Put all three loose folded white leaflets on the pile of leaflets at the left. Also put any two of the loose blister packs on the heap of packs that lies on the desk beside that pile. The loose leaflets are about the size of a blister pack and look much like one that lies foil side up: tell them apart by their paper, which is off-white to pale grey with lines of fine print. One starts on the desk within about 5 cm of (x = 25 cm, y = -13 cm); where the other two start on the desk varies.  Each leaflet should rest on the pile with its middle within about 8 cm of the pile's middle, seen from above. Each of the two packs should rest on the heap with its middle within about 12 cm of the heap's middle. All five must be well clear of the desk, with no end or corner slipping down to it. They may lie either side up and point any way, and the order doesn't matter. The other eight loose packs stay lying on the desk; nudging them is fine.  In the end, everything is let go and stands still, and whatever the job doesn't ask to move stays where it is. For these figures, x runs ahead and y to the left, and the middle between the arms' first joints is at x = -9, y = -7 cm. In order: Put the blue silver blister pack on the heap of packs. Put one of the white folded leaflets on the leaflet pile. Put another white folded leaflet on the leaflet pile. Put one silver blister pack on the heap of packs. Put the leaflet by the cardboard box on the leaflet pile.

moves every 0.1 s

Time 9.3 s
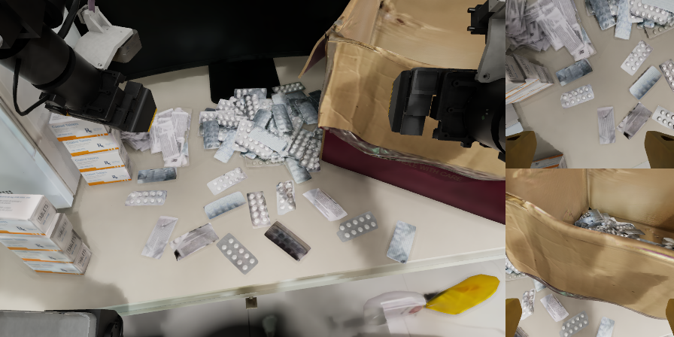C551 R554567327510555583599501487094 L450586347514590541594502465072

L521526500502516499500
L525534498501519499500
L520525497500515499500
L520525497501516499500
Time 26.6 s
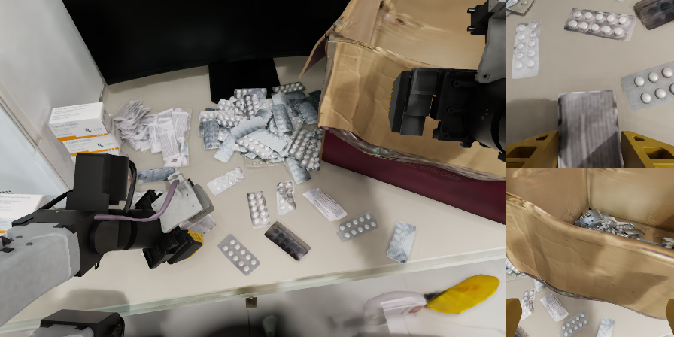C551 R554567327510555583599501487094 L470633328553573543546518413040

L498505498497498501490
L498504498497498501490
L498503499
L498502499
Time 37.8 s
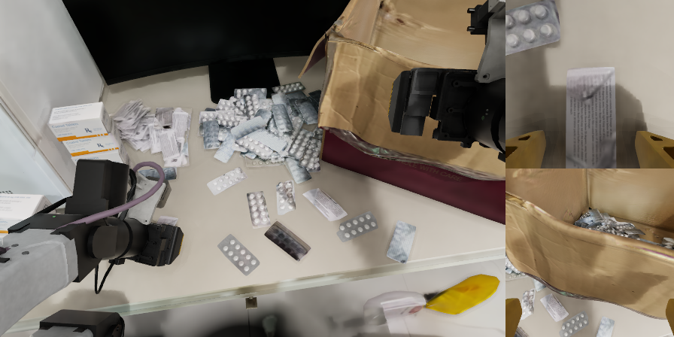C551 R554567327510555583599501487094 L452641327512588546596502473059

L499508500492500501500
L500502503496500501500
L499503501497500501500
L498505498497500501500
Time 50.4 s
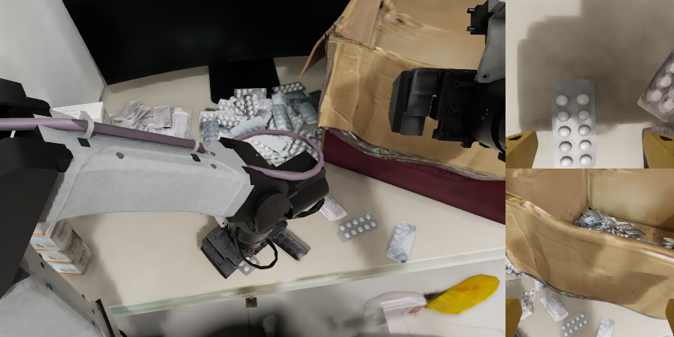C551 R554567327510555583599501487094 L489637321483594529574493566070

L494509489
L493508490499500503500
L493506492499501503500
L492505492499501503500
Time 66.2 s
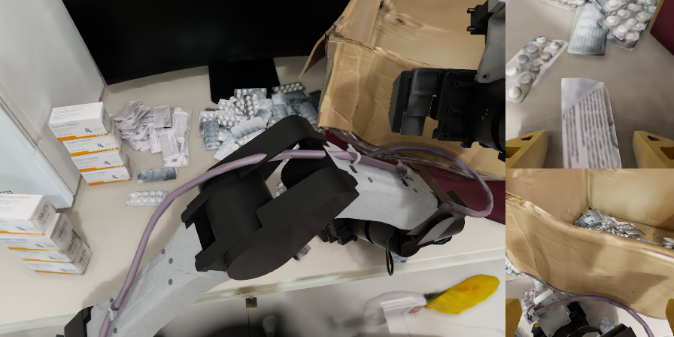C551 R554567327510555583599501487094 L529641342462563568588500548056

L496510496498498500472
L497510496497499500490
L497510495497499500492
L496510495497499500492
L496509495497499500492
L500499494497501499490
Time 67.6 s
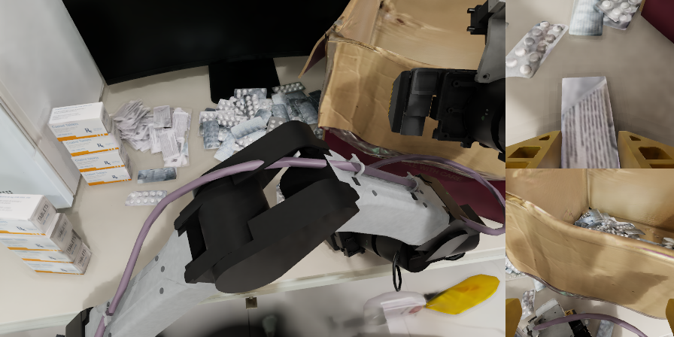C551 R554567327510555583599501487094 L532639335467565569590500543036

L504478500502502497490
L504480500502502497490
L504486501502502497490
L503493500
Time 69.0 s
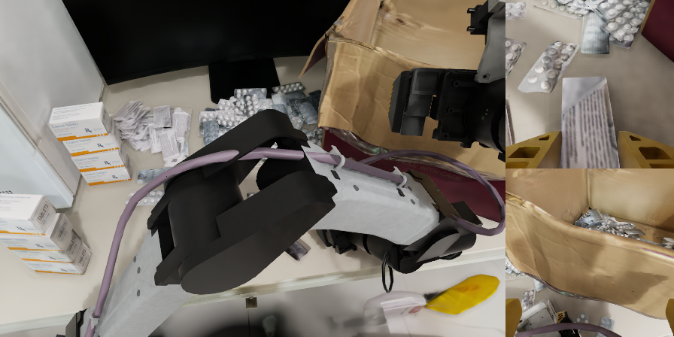C551 R554567327510555583599501487094 L527632334470562572592497540036

L467470509508503500500
L464472513507502501500
L472482512504501503500
L470488518502499504500
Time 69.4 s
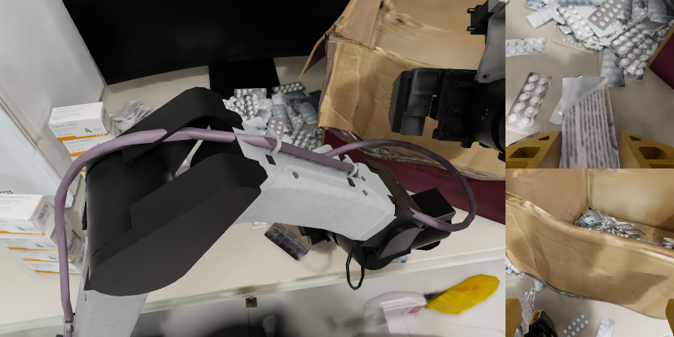C551 R554567327510555583599501487094 L518624336474557577593493537036

L468491522501499503500
L461490525500499504500
L470490520500499504500
L471492520499499504500
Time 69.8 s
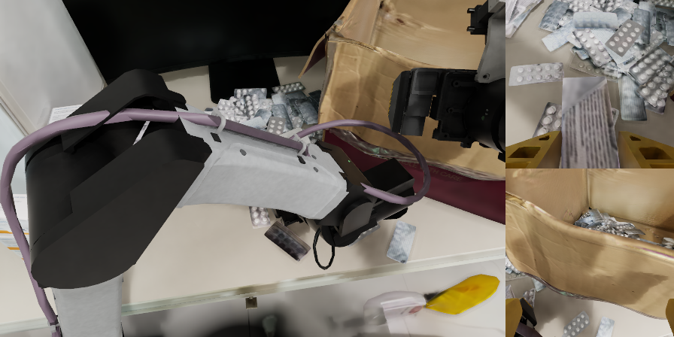C551 R554567327510555583599501487094 L509622343472556578592493539036

L469495522498499503500
L462495526497498503500
L471496520496498503500
L474498519495499503500
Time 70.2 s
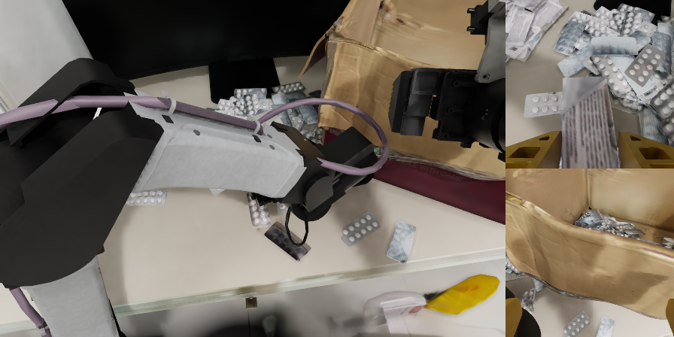C551 R554567327510555583599501487094 L499619350468555577591494542036

L472501522494499502500
L466501526494498501500
L474501520494499502500
L476502519494500502500
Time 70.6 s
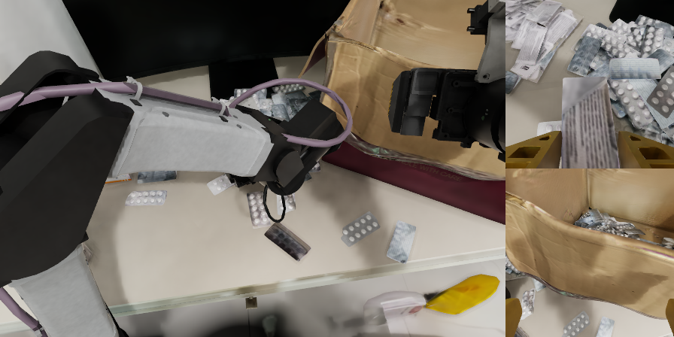C551 R554567327510555583599501487094 L489619358465557574589496545036

L474504522495500501500
L468503527495499500500
L474503520495500501500
L476504519494501501500
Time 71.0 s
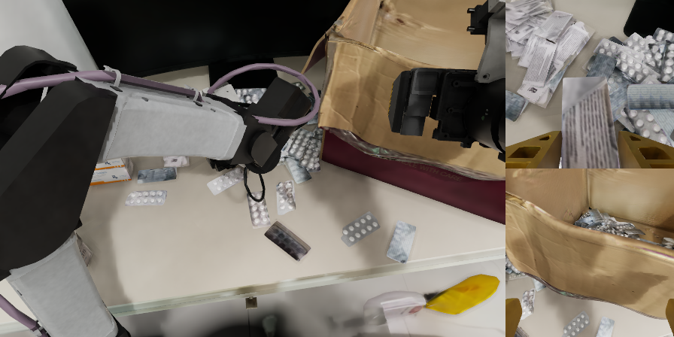C551 R554567327510555583599501487094 L480619366462558572588498548036

L475504522495501500500
L469504527495500499500
L476505521495501500500
L478507521495502500500
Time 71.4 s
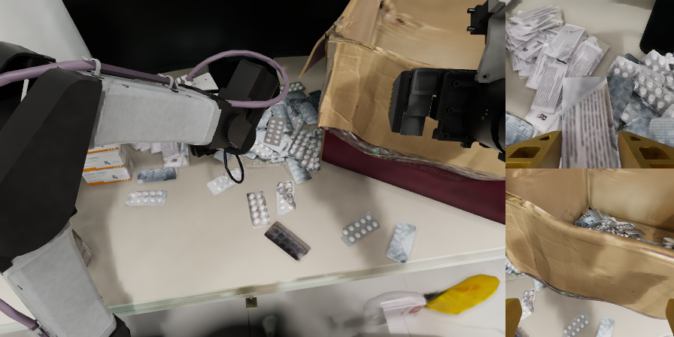C551 R554567327510555583599501487094 L471619374460560570586498550036

L477508525495502499500
L471510530495501499500
L479511524495501500500
L481511526495502500500
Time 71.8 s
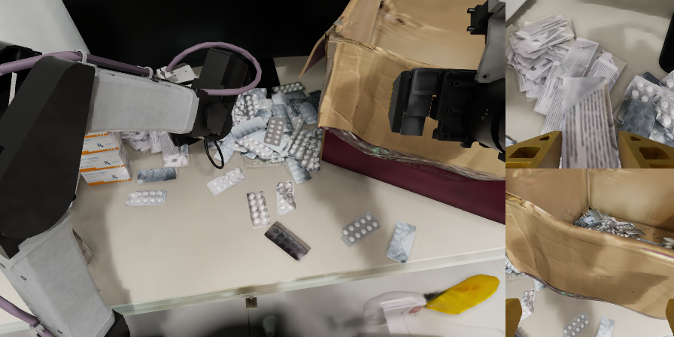C551 R554567327510555583599501487094 L462620380459561568585500552036

L479510530496502499500
L473510536497501498500
L479509528497501498500
L480512527496502498500
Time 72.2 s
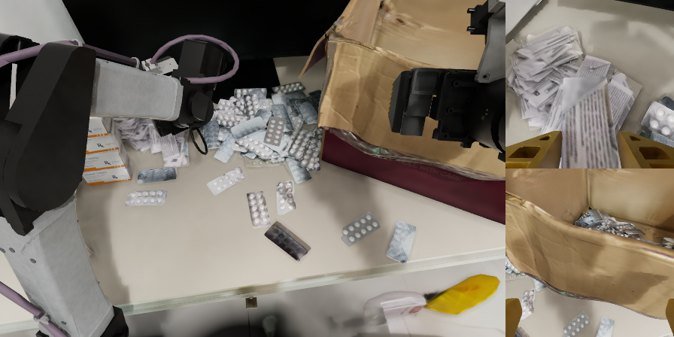C551 R554567327510555583599501487094 L453621388457562566584502553036

L479513530497503498500
L475514532498503498500
L478514526497502498500
L485516521497503498500
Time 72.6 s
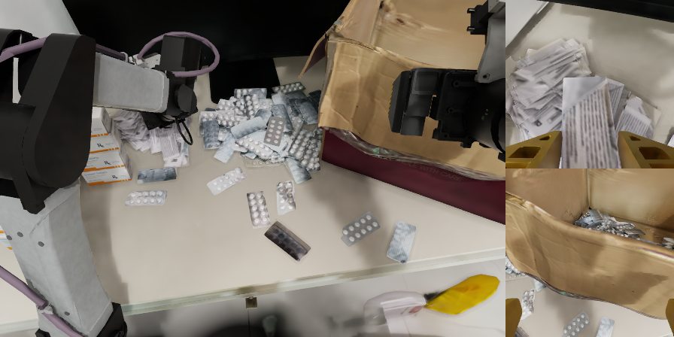C551 R554567327510555583599501487094 L446624395457563565584502554036

L490516520498503497500
L491517518498503497500
L491517517498502498500
L492515515499502498500
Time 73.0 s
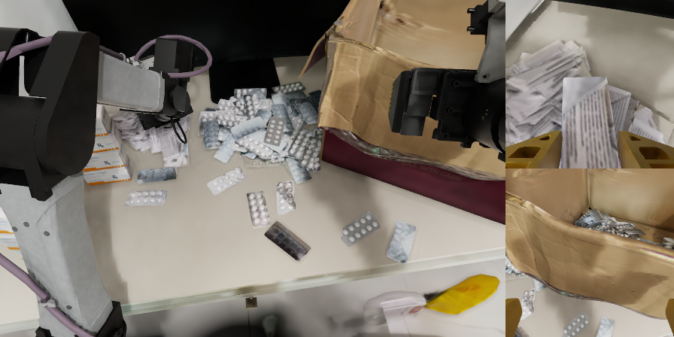C551 R554567327510555583599501487094 L443628398458564564585503553036

L494512514499502498500
L496513511499501497500
L497514510499501497500
L498515510
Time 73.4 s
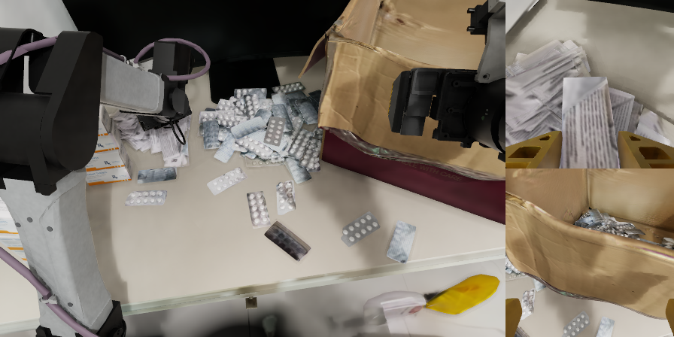C551 R554567327510555583599501487094 L442630399458564564585503552036

L498515509
L498512508
L498510507
L498509507
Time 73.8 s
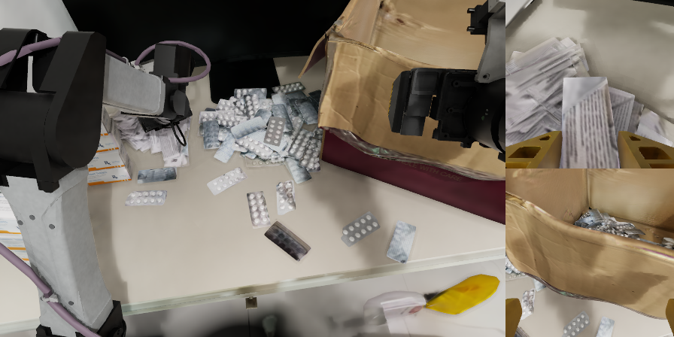C551 R554567327510555583599501487094 L442631400458564564585503552036

L498509507
L498509507
L499507506
L500502505
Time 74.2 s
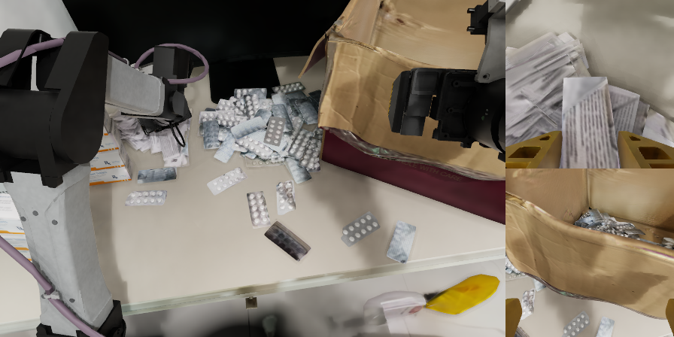C551 R554567327510555583599501487094 L441633401460566564585502552036

L501499503
hold
hold
hold
hold
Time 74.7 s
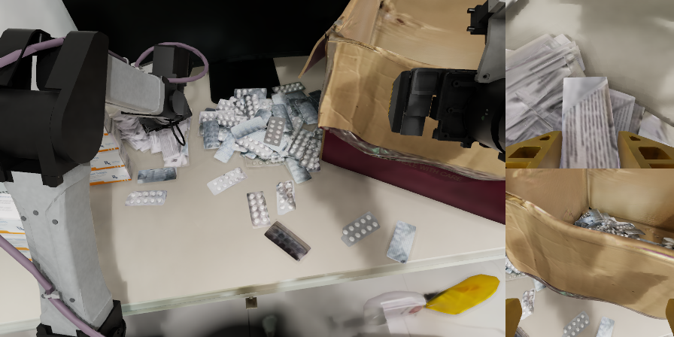C551 R554567327510555583599501487094 L442633401460566564586501551036

L499500500500500500516
L499500500500500500516
L499500500500500500510
hold
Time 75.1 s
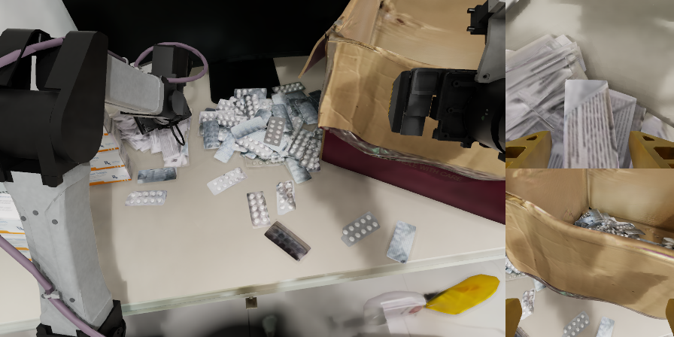C551 R554567327510555583599501487094 L441633401460566564586501552051

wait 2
L500492500502500500500
L500484500504500500500
L503473498505500500500
L506462496506500500500
L517449491504499500500
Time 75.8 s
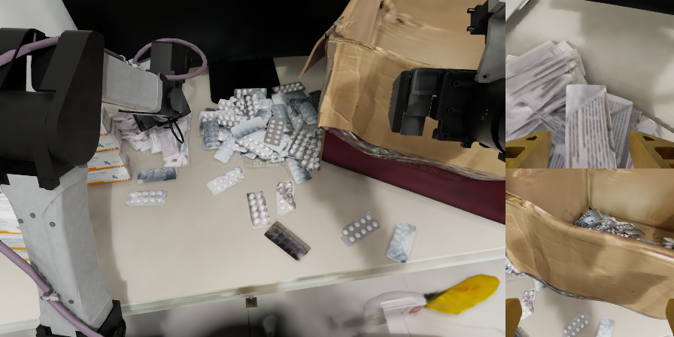C551 R554567327510555583599501487094 L441630401460566564586501552051

L525442487502499500500
L534438487503499500500
L536437487504499500500
L522452491505497499500
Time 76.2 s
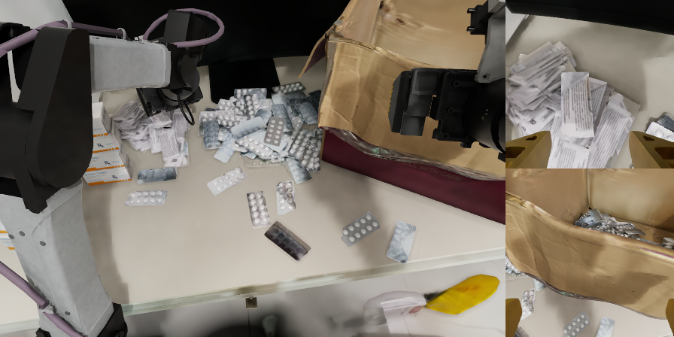C551 R554567327510555583599501487094 L451616396461568562587505549051

L510466496507497499500
L501480497505496499500
L500485495504497500500
L500485496504498500500
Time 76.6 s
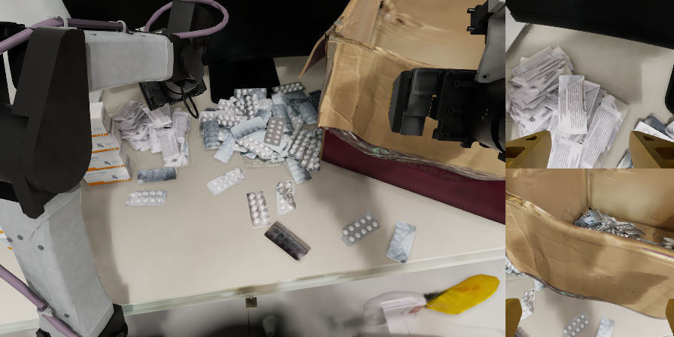C551 R554567327510555583599501487094 L453613396461568562586503551051

L501485497504498500500
L501486497503499500500
L501491497
L501496498
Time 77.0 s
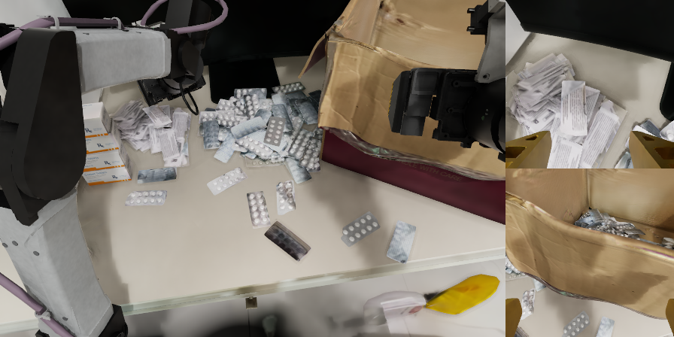C551 R554567327510555583599501487094 L453609395460565564585501552051

hold
L501502499
L500502499
hold
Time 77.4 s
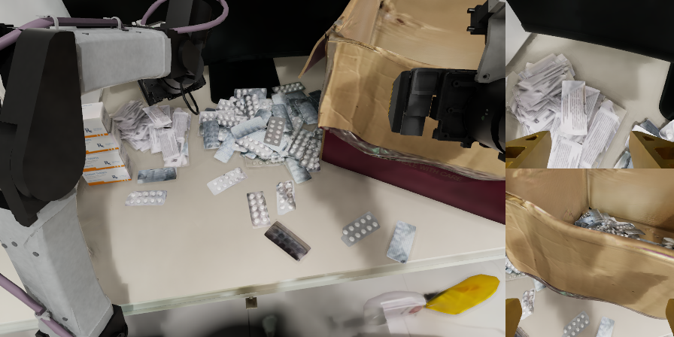C551 R554567327510555583599501487094 L453609395460565564585502552051

hold
hold
hold
hold
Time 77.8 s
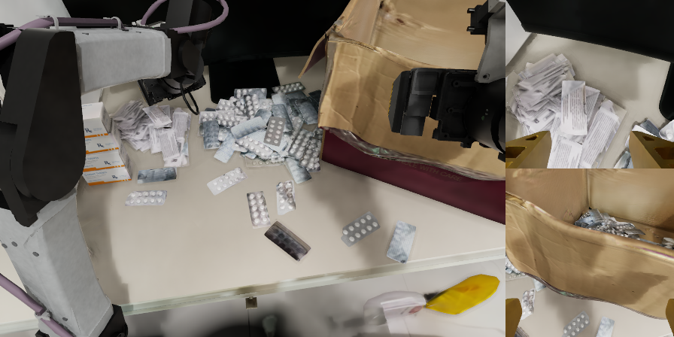C551 R554567327510555583599501487094 L453609395460565564585502552051

hold
hold
hold
hold
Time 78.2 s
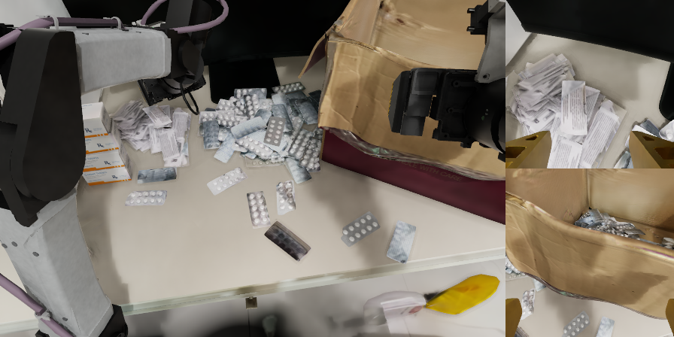C551 R554567327510555583599501487094 L453609395460565564585502552051

hold
hold
hold
